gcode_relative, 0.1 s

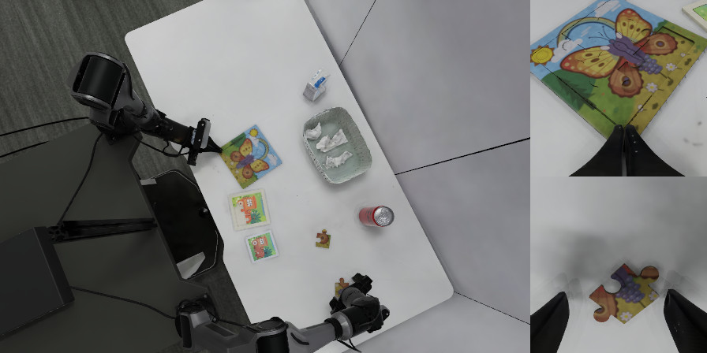R 408 -424 25, 2 -1 -100, -94 -35 -1, 72. L 226 119 17, 56 -47 -68, -65 -76 0, 0. Camera 275 -124 1032, 5 10 -99, 91 -40 1

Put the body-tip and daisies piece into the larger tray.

T1 G91 G1 X0.1 Y-0.5 Z-0.5 A0.0 B0.0 C0.0 S72.2
T2 G91 G1 X0.4 Y-0.2 Z0.3
